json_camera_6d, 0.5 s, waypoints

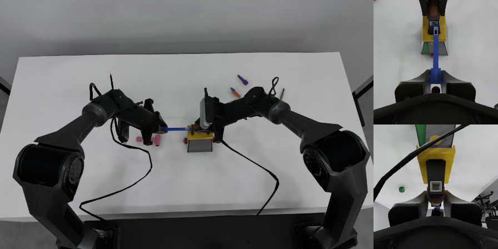R 41 6 861, -68 30 67, 3 92 -38, 22. L -79 13 859, 52 31 80, 3 92 -38, 15. Camera 954, -2 -38 -93
{"right": {"position": [0.041, 0.006, 0.861], "rotation": [0.734, 0.240, 0.635, 0.029, 0.923, -0.383], "gripper": 0.022}, "left": {"position": [-0.079, 0.013, 0.859], "rotation": [0.856, -0.219, -0.469, 0.029, 0.925, -0.380], "gripper": 0.015}}

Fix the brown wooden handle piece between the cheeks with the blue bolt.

{"right": {"position": [0.041, 0.006, 0.861], "rotation": [0.734, 0.237, 0.637, 0.033, 0.924, -0.382], "gripper": 0.020}, "left": {"position": [-0.063, 0.011, 0.860], "rotation": [0.855, -0.221, -0.470, 0.032, 0.926, -0.377], "gripper": 0.000}}
